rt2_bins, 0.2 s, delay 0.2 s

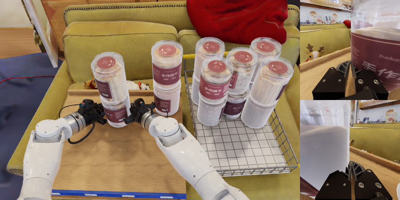R 678 131 143, 76 56 -35, 60 -80 1, 0. L 679 228 148, 74 -58 -34, -62 -78 -1, 0. Camera 4 -1 966, 65 4 -76, 1 -100 -4

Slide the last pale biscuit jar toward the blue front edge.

0 100 119 128 128 128 137 255 100 119 128 128 128 124 255
